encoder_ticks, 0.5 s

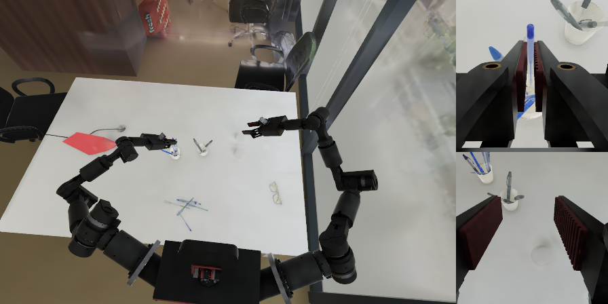R joints -37 47 85 -90 83 84 -17, 609 -88 362, 31 68 -67, 91 -43 -1, 47. L joints 59 49 -72 -101 -53 64 -12, 602 325 163, 51 -41 -76, -63 -77 -1, 6. Camera -91 -42 1367, 48 3 -88, 10 -99 2
1622,2585,3017,1023,2990,3005,1857,47,2721,2610,1226,896,1443,2774,1912,6

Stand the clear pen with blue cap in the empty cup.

1629,2586,3015,1033,2990,3010,1853,49,2728,2615,1230,899,1452,2765,1915,1
